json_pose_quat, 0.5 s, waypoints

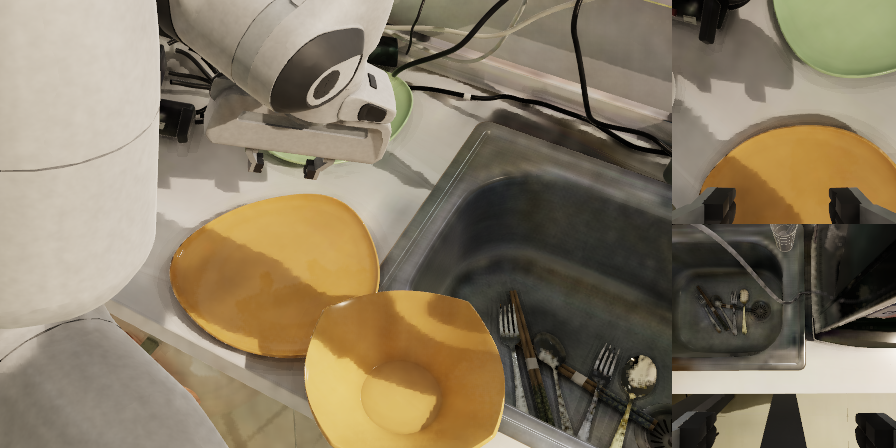R 330 -260 354, 5 1 -100, -2 -100 -1, 78. L 433 376 107, -12 27 -96, 58 -77 -28, 52. Camera -117 7 733, 59 32 -74, 49 -87 1
{"right": {"position": [0.330, -0.260, 0.354], "rotation": [0.007, -1.000, 0.011, -0.027], "gripper": 0.078}, "left": {"position": [0.433, 0.376, 0.107], "rotation": [0.146, -0.940, -0.308, 0.013], "gripper": 0.052}}

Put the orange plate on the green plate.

{"left": {"position": [0.440, 0.307, 0.098], "rotation": [0.091, -0.922, -0.375, 0.032], "gripper": 0.059}}
